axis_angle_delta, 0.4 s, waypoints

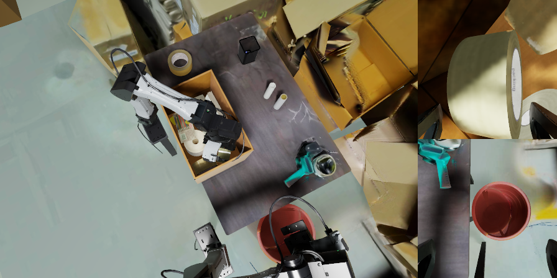R 272 -357 301, 47 -2 -88, -2 -100 1, 98. L 227 33 114, 18 -33 -93, -63 68 -37, 78. Camera 75 -122 1047, 11 22 -97, 89 -46 0

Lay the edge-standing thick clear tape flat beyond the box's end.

right position: 0.0 0.0 0.0
left position: 0.2 -0.5 -1.1; rotation: 0.50 0.84 0.22 0.6; gripper: 7.8
